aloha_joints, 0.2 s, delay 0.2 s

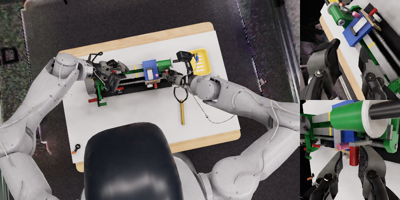R joints -22 -27 -14 -98 36 2 2, 428 -180 123, 52 57 -63, -2 -73 -68, 23. L joints 18 -63 -3 -63 106 -30 46, 453 -7 213, -9 -84 -53, -63 46 -62, 24. Camera 155 -49 1361, 14 -3 -99, -20 -98 0
[0.316, -1.096, -0.047, -1.097, 1.842, -0.526, 0.798, 0.20, -0.386, -0.472, -0.238, -1.712, 0.620, 0.032, 0.043, 0.19]

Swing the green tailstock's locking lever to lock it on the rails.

[0.316, -1.096, -0.047, -1.097, 1.842, -0.526, 0.798, 0.20, -0.369, -0.371, -0.236, -1.796, 0.603, 0.018, 0.073, 0.18]
